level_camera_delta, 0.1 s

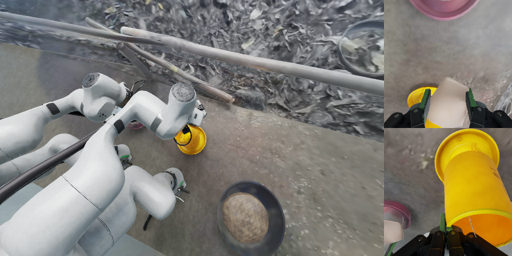R -195 689 165, -30 95 -6, 47 9 -88, 4. L -391 717 263, 14 99 -3, 23 0 97, 57. Camera 929, -18 96 21, 98 19 0

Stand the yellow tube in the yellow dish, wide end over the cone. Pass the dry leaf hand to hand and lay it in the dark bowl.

R498499498501500500496 L501502502500500499460
